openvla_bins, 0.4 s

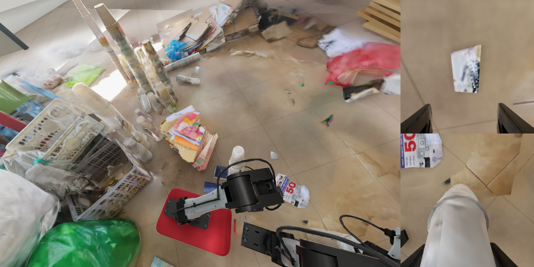R 503 360 443, 28 25 92, 83 42 -37, 48. L 273 365 795, 14 49 86, 7 86 -50, 55. Camera 964, -16 -49 -86

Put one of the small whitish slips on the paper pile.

128 128 128 128 128 128 78 138 140 149 128 129 129 142
